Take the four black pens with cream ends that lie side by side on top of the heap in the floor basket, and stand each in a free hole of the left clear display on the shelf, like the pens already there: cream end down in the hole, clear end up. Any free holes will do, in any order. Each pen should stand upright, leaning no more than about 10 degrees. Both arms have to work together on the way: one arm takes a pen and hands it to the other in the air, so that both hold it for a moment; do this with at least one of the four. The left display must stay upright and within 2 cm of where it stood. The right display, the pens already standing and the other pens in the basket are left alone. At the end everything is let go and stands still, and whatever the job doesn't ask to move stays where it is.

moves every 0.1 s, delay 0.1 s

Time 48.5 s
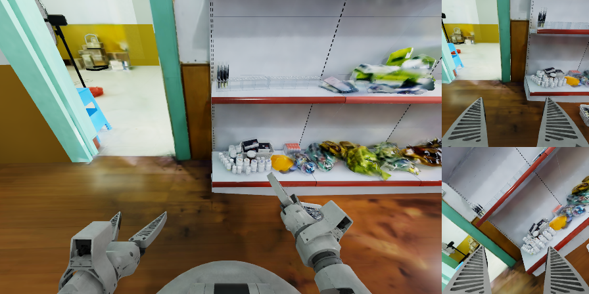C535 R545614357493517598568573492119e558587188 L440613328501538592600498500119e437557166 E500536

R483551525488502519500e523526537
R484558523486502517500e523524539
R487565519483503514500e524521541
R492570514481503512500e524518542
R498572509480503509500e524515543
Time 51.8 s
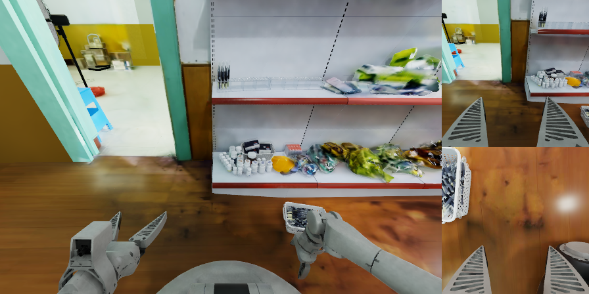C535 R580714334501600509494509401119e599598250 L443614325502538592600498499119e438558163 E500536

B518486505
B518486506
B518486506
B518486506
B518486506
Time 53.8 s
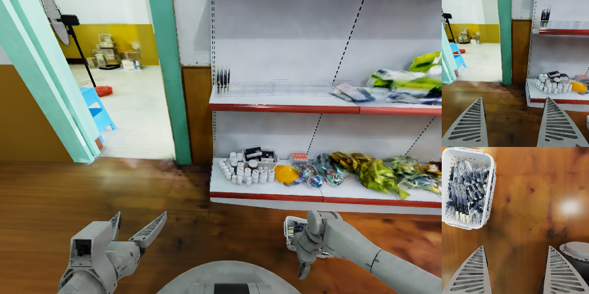C535 R581716339501600509493509401119e599600255 L443615332503538592600498498119e437560169 E500536

B518486506
B518486506
B518486506
B518486506
B518486506
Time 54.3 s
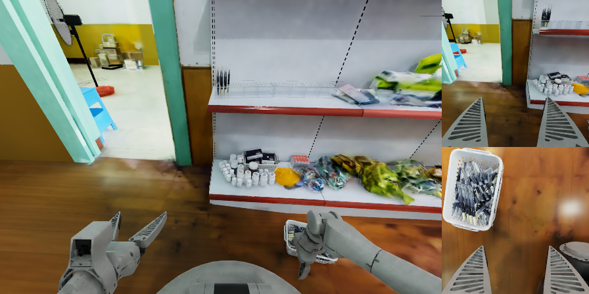C536 R584718338501600509494509401119e603601254 L447617330502538592600498499119e442561167 E500536

B518486506
B518486506
B518485506
B518485506
B518485506
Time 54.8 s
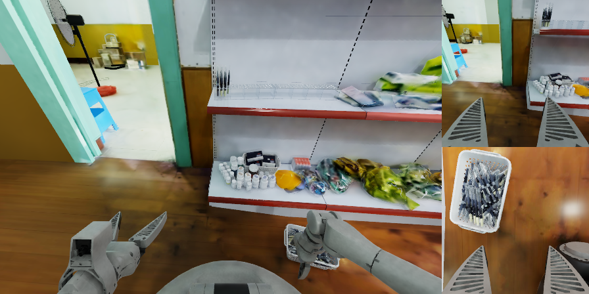C536 R585715338501600509495509401119e604599254 L447615328501538592600498500119e444559166 E500536

B518486506
B518486506
B518486505
B518486505
B518486506
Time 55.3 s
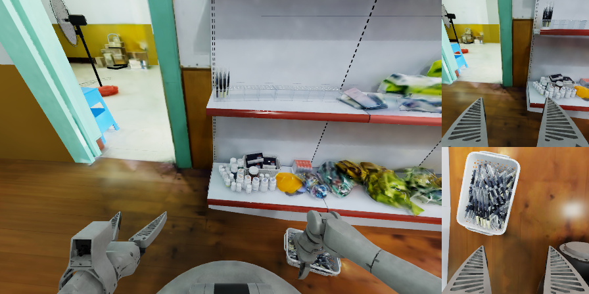C535 R579713335501600509494509401119e597597251 L441612327502538592600498498119e436557165 E500536

B518486506
B518486506
B518486506
B518485506
B518485506
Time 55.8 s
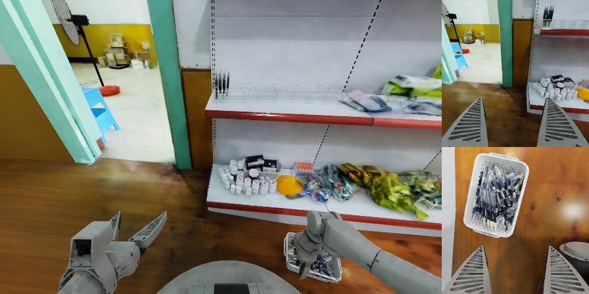C536 R582716338501600509495509401119e601599254 L445615328501538592600498500119e442559166 E500536

B518485506
B518486506
B518486506
B518486506
B518486506
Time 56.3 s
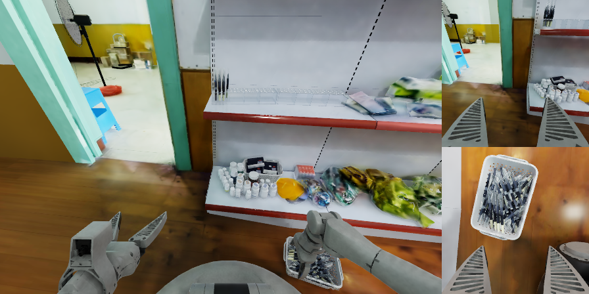C536 R578714339501600509495509401119e597597255 L441613330502538592600498499119e437557168 E500536

B518486506
B518486506
B518486506
B518485506
B518485506
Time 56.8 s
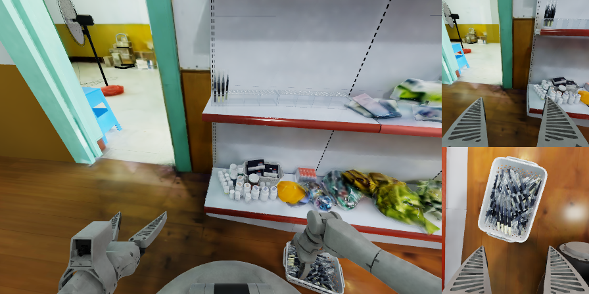C535 R583719340501600509495509401119e602602256 L446618331502538592600498499119e442562169 E500536

B518485506
B518485506
B518486506
B513489504
B509492502
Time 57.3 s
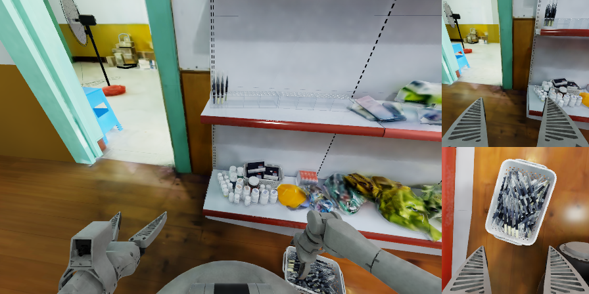C535 R581712334501600509494509401119e599596249 L443612326502538592600498499119e438556164 E500536

B505495501
hold
hold
hold
E434534
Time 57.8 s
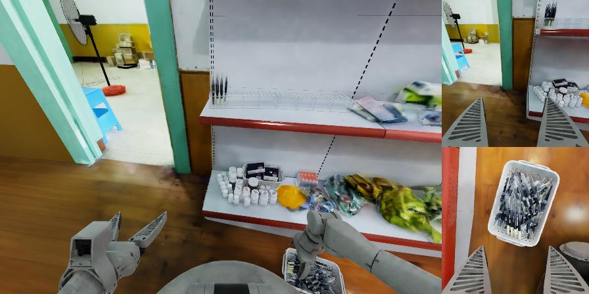C536 R583715334501600509494509401119e601598250 L445614326502538592600498498119e440558164 E499536

E434534
E469516
hold
hold
R507512498505499501460
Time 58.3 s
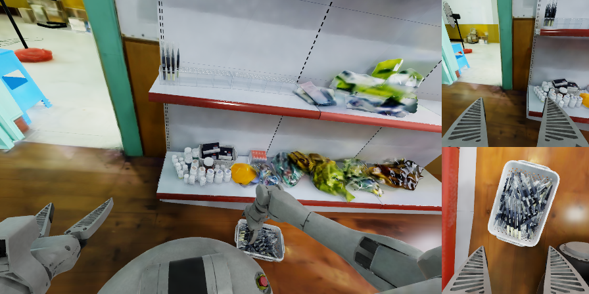C541 R559715346500600509513509401119e593599266 L425615312485538591598498517119e451559152 E486542

R515523496510499502460
R520529490511499502460
R520531488511499502462e513497473
R513520490506499501470e509497485
R511518491505499500492
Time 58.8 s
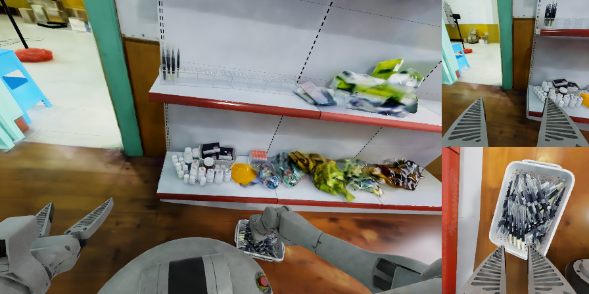C541 R566725346497596526513526404038e597599256 L425615312485538591598498517119e451559152 E486542

R508518497507499501500
R509521494507499502500
R504512496504499501500
R502510498503500501500
R500510502504500501500
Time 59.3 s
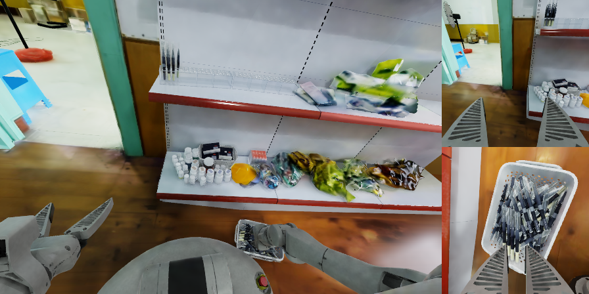C541 R570733344496594535514535407034e597599251 L425615312485538591598498517119e451559152 E486542

R501511499504499501500
R499509499503499501500
R499508497502499501500
R498507498502499501500
R498507498502499500500
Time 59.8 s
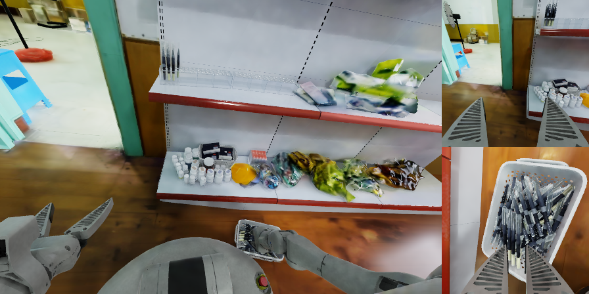C541 R571737345495591540513541410034e595600250 L425615312485538591598498517119e451559152 E486542

R498507497502499500500
R498507498502499501500
R498505498
R497502498
R496500499
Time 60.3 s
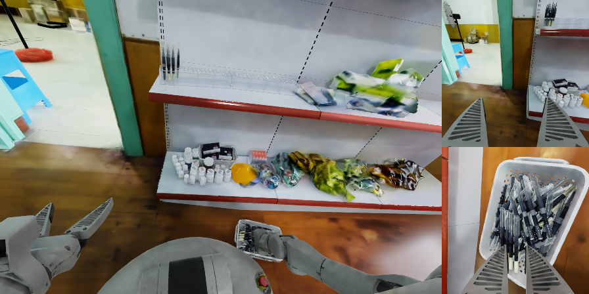C541 R572739345494590543513543411034e593601250 L425615312485538591598498517119e451559152 E486542

R496501499
R496501499
R496501499
R498500500
hold
hold
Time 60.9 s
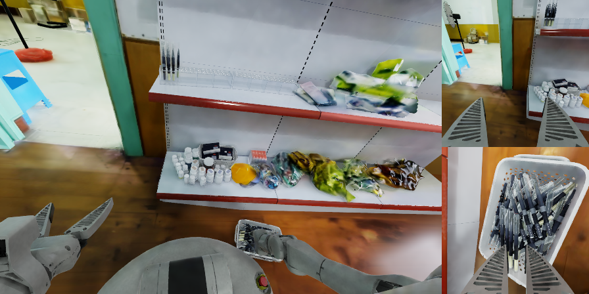C541 R571739345494590543513543411034e593601249 L425615312485538591598498517119e451559152 E486542

hold
hold
R499504501501501500481
R499507503501501500481
R498507503500501500491
R498506505
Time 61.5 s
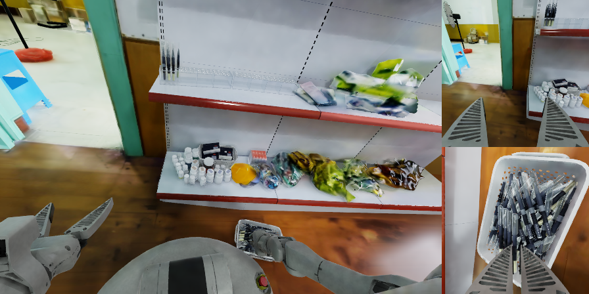C541 R571741345494590543513544411013e591602250 L425615312485538591598498517119e451559152 E486542

R498506505
R499505505
R499504505
R499504504
R499503503
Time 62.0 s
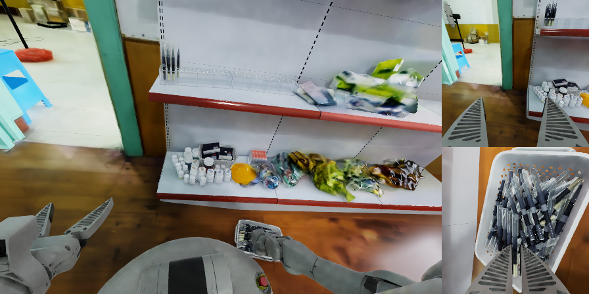C541 R570744346494590543513544411014e588603252 L425615312485538591598498517119e451559152 E486542

R499502503
R499502503
R499502502
R499502502
R500501501500500500486
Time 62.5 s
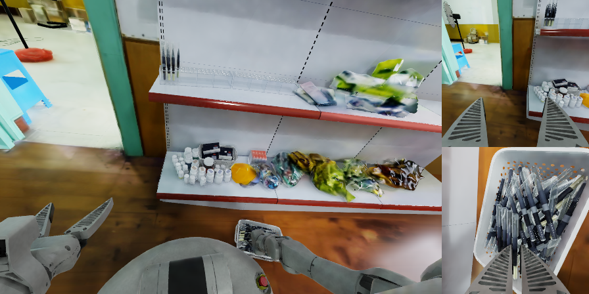C541 R570745347494590543513544411014e587604253 L425615312485538591598498517119e451559152 E486542

R500500501500500500486
R500499501500500500493
R500499501500500500493
R500500500500500500493
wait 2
R501493499 L499489502503504496500
R501486499 L499477503506508493500
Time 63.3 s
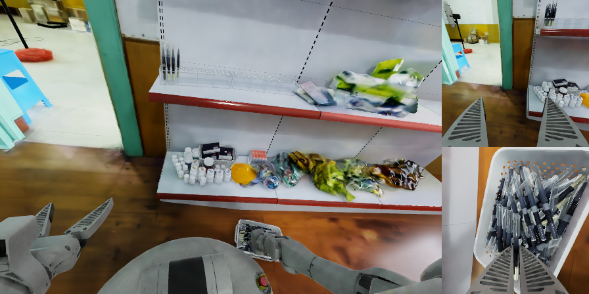C541 R570745347494590543513544411008e588604253 L425614312486538592599496516119e450559152 E486542

R501475500502499500493 L498474505506508493500
R501467500503498499493 L498476508506506495500
R503464498503498498493 L498479509505506495500
R504475498 L498487506504504497500e488505502
R501477504505497498493 L498488508504504497500e484506503
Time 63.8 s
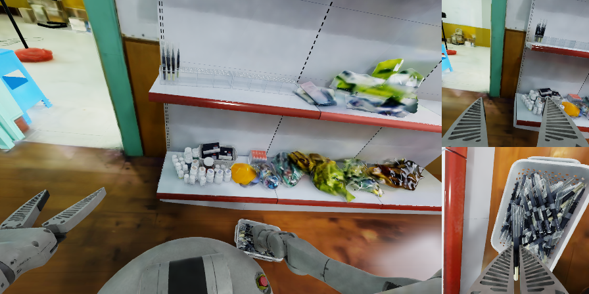C541 R568731348493588547516547413008e597599247 L424604314501531595599485504119e448558152 E486542

R496472511508494498493 L497484510504505497500
R494467515510493497493 L497481512505507497500
R498477510507496498493 L498487509503505498500
R496479512507496498493 L497487510503505498500
R493475518509494497493 L497484513504506498500
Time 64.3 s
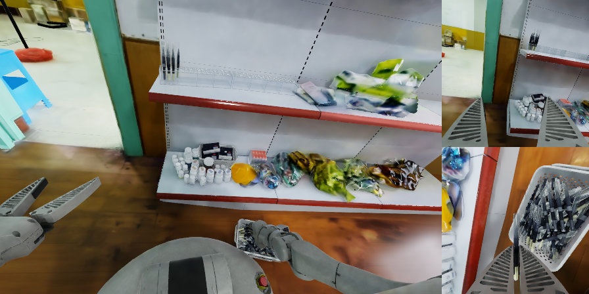C541 R565719352491582556526556421008e603595244 L423597317510525596598481495119e440562154 E486542

R489471521510493497493 L496481516505507498500
R492482512506496498493 L498486512503505499500
R492481512507496498493 L499486514503505500500e476509511
R489476516509495498493 L499484517503506500500
R487472519510494497493 L497482520503507500500
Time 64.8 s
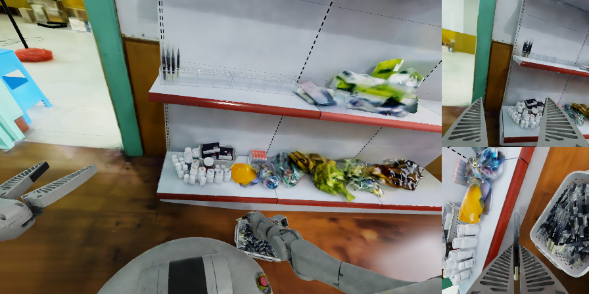C541 R559707361488574566535566434008e605593244 L421590323520519596596479484119e430567159 E486542

R492481513507496498493 L498486515503505500500
R492480515507496498493 L500485517503506501500
R489474519509495497493 L501482521502507502500
R486470522510495497493 L501479525502508502500
R491479515507497498493 L501485518502506502500
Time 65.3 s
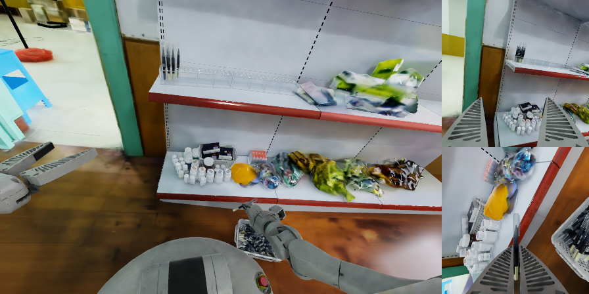C541 R554696369484564575544572447008e606592245 L421583331530516594594480473119e417572167 E486542

R492478515508497498493 L502485519502506503500
R489473517509496497493 L504482522502508503500
R487468519510495496493 L505478526502509504500
R491478514507497497493 L503483519501506503500
R492479512507497497493 L505483519501506503500
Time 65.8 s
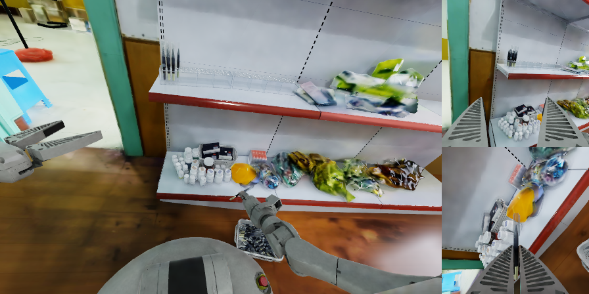C541 R548683376481554582552576462008e606592246 L423576341540516590591485462119e402573180 E486542

R489473514509496496493 L507482522500508504500
R487467516510496496493 L509479525500510505500
R492477512506498498493 L506484518501507504500
R492477511506498497493 L506483518500507505500
R490471512508497495493 L509481521499508505500
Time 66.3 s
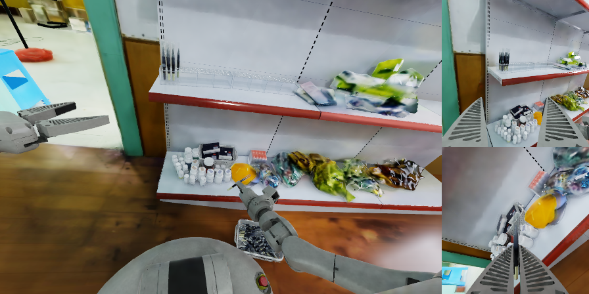C541 R542671382479544587558577475008e606592248 L427569349550519584586490451119e390569194 E486542

R488466514510497495493 L510477524500510506500
R492477510507498497493 L506482517500507505500
R492477508506498497493 L505480517500506505500
R489470509508497496493 L510480520499508506500
R487465511509497495493 L510477523499510507500
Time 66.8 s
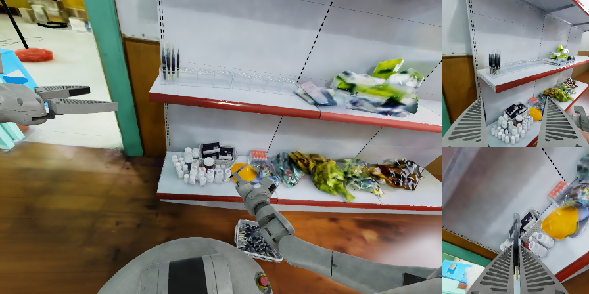C541 R536658387476534591566575489008e606592250 L432563358560526576579495439119e380558210 E486542

R492476508506498496493 L505478517501507505500
R492475507506498496493 L504475518502503504500
R490470507508498495493 L509476520501503502500
R488464508509498494493 L509472524501502503500e495480531
R492475506506499496493 L504474518502501503500e497496523
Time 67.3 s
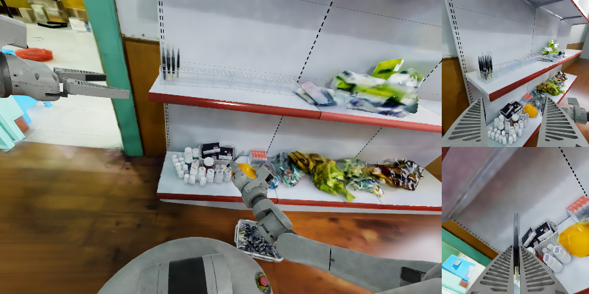C541 R531644390474524594573569502008e606592253 L438558366566532568573496431119e375543224 E486542

R492475505505498496493 L505468518504500502500
R489470504507497494493 L508472520
R486465505508497493493 L510470522
R491478503505498495493 L505473516e500506523
R491476503505498495493 L506471516e501511526
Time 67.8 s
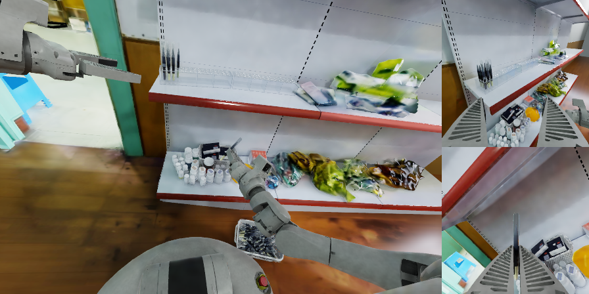C541 R526629393473515595578561513008e607591256 L442550375566532568572499431119e374539236 E486542

R489471502506497493493 L513476519
R486465502507497492493 L513471522
R491476502505498495493 L507474516
R491475502505498495493 L507475515
R490469502506498492493 L510478519
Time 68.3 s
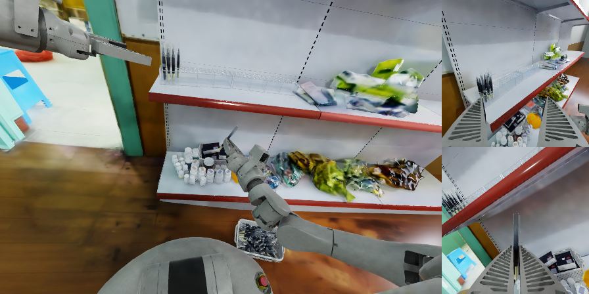C541 R520616393470510595584550522008e609588259 L448541383566531568572499431119e375541248 E486542

R488462503507497491493 L513473521
R492472504505498495493 L509476515
R492472503505498494493 L509477515
R490467503506498492493 L511479518
R488460503507497491493 L514474520
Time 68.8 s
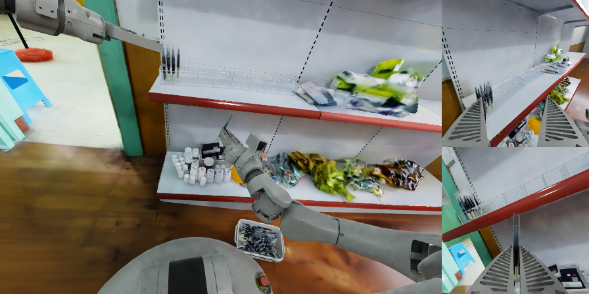C541 R515603393466505594588537529008e611585263 L454535391566532568572499431119e377539259 E486542

R493472503505498494493 L509479514
R493471503505498494493 L509479514
R490466503506497492493 L511479518
R488459503507497490493 L515475520
R493471502505498493493 L510479513e506482513
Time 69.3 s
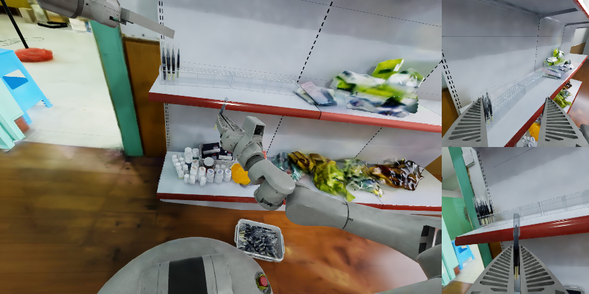C541 R509588394462502592590522537008e614580269 L460527399566531568572499431119e381535270 E486542

R492471502505498493493 L510480513e506480512
R490467503505497492493 L510474517
R488460503506496491493 L515470520
R492471502505497493493e499497507 L511478514
R491472505503498496493e494503509 L507489509
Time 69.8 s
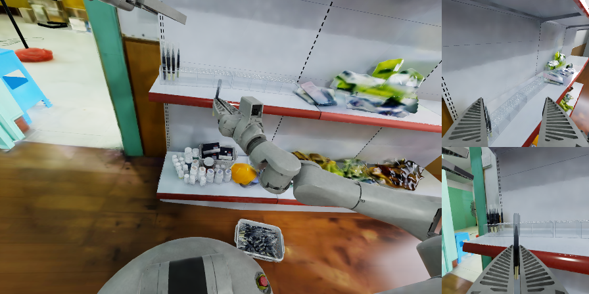C541 R504572395457500591590506542008e615575275 L467519407566531569572499431119e386528278 E486542

R487476506501499497493 L505498508
R485465508502499497493 L506501509
R491470507 L504498507e501492501
R492472512 L503499507e501492501
R490473520 L501497509
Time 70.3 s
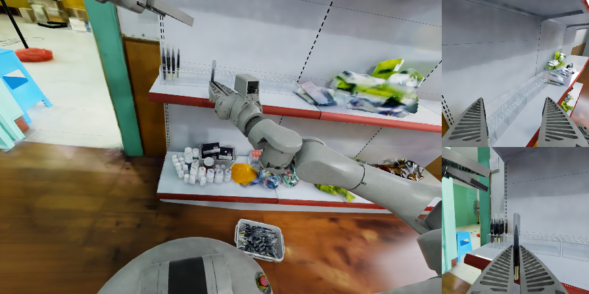C541 R499561398456500590590501544008e611575282 L470521410566532568572499431119e388526281 E486542

R489466525 L504501510
R493474517 L504500507
R494481521 L504501507
R494486530 L504505509
R491485535 L505508510
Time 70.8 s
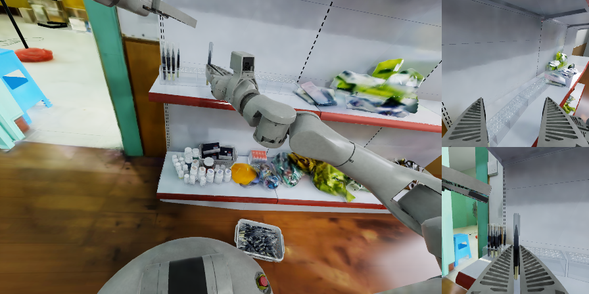C541 R495551408456499590590500544008e604576292 L472522413566531569572500431119e389526283 E486542

R493488523 L503506507
R494493524 L503509508
R494499531 L504511510
R495497536 L505513510
R496496525 L504509507
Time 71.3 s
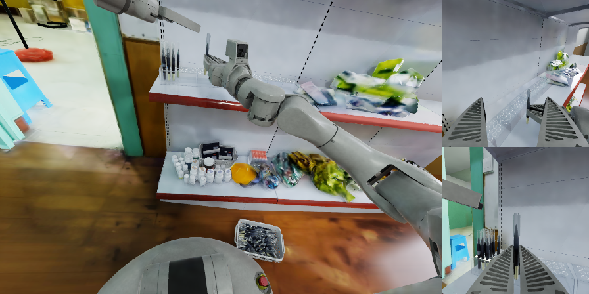C541 R493548423456500590590501544008e596576300 L475526417566531569572500431119e391527285 E486542

R497497521 L502508507
R497499520 L501508507
R498499519 L501508506
R498499515 L501507505
R498499512 L500507504
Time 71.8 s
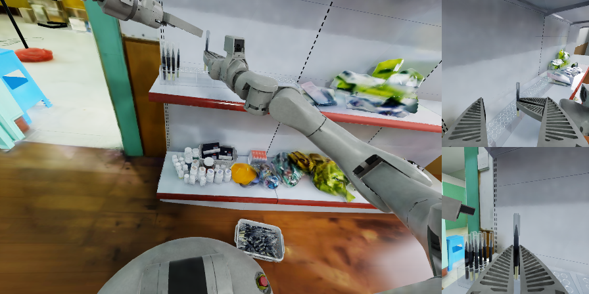C541 R492548433456500590590500544008e590576305 L476529420566531569572500431119e393528286 E486542

R498498509 L500506503
R498497508 L500505503
R498498506 L500504503
R498498506 L500504503
R498498506 L500504503
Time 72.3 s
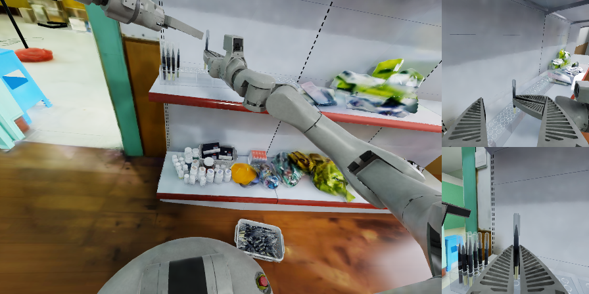C541 R491548438456500590590500544008e588575306 L477530421566531569572500431119e393528287 E486542

R498498506 L500504502
R498498504 L499504502
R498498502 L499503502
R499497500 L499503501
R499498500 L499502501
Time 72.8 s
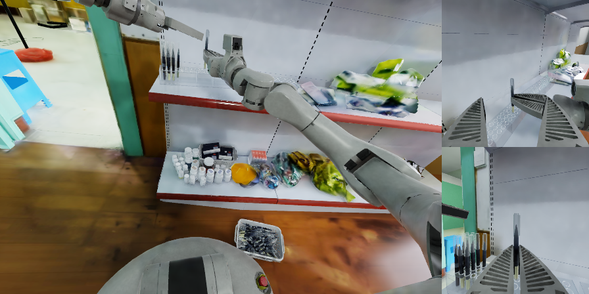C541 R491548440456500590590500544008e587575307 L477531422566531569572500431119e393528287 E486542

R499498500 L499502501
R499498500
hold
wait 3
R499499499 L509505511500500500460
R499498498 L518509522500500500460
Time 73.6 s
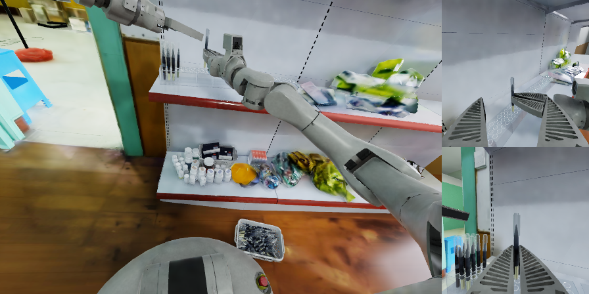C541 R491547440456499590590501544008e587575307 L477532423565531569573500431109e394528288 E486542

R499499498 L517502516500501499460
R500500499 L517494516501501499462
R500500499 L516497520501500500470
R500500499 L517497518501500500494
L515494514
